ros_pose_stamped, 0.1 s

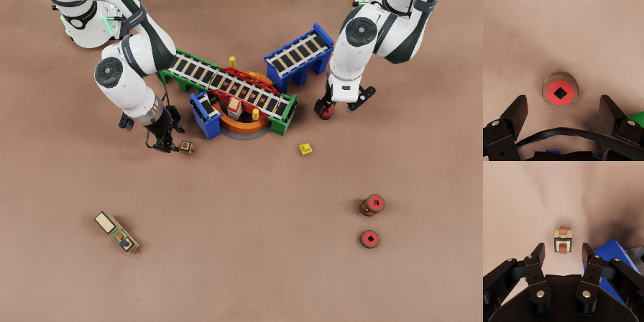R 443 -187 66, 6 25 -97, -98 21 0, 58. L 330 285 60, 1 1 -100, 64 -77 0, 78. Camera 859 22 1059, -33 -1 -94, 0 100 -1
right_pose: {position: {x: 0.4432, y: -0.1870, z: 0.0656}, orientation: {x: -0.623, y: 0.771, z: 0.081, w: 0.104}}
right_gripper: {position: 0.0578}
left_pose: {position: {x: 0.3297, y: 0.2853, z: 0.0600}, orientation: {x: -0.939, y: -0.343, z: -0.007, w: 0.005}}
left_gripper: {position: 0.0781}

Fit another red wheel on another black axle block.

right_gripper: {position: 0.0579}
left_pose: {position: {x: 0.3216, y: 0.2847, z: 0.0601}, orientation: {x: -0.940, y: -0.340, z: 0.001, w: -0.001}}
left_gripper: {position: 0.0774}
